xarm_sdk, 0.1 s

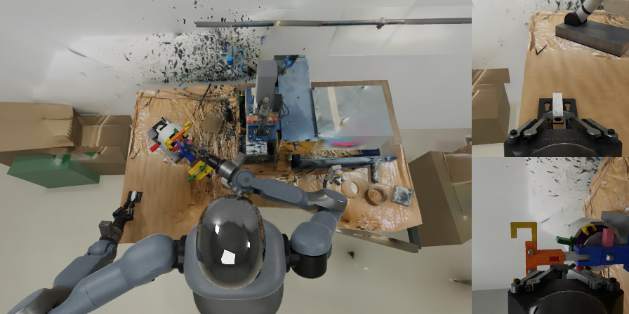R 435 195 255, 59 80 -13, -8 -10 -99, 0. L 254 496 18, 82 -8 -57, -9 -100 2, 16. Camera -16 -15 1283, 36 1 -93, -1 -100 -1
right.set_servo_cartesian([434.8, 195.0, 255.4, -97.3, 0.0, -36.3])
right.set_gripper_position(0)
left.set_servo_cartesian([254.4, 496.3, 17.7, 178.0, -55.1, -3.4])
left.set_gripper_position(128)

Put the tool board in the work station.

right.set_servo_cartesian([434.6, 195.2, 255.5, -97.3, -0.1, -36.3])
left.set_servo_cartesian([254.4, 497.2, 17.6, 178.3, -55.1, -3.6])
left.set_gripper_position(0)
